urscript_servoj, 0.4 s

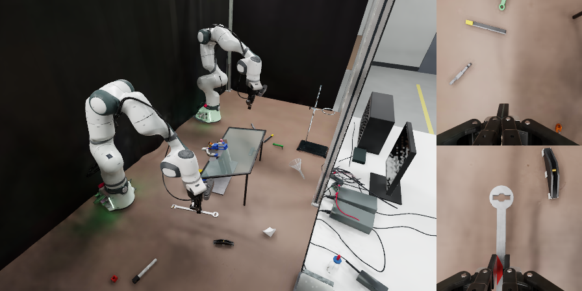R joints 68 8 -52 -149 7 162 -8, 467 -426 96, 15 -1 -99, 26 -97 5, 12. L joints -35 -24 14 -143 7 117 -27, 381 401 281, -5 1 -100, 4 -100 -2, 1. Camera 954 -1103 1122, -39 70 -60, 88 48 0
servoj([1.1807, 0.1336, -0.9115, -2.6070, 0.1283, 2.8315, -0.1358]) # right
rq_move(222) # right
servoj([-0.6108, -0.4135, 0.2439, -2.4939, 0.1142, 2.0363, -0.4788]) # left
rq_move(253) # left

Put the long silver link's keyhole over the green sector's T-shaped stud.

servoj([1.2212, -0.2185, -0.9337, -2.5464, -0.3528, 2.5546, 0.2928]) # right
rq_move(255) # right
rq_move(254) # left
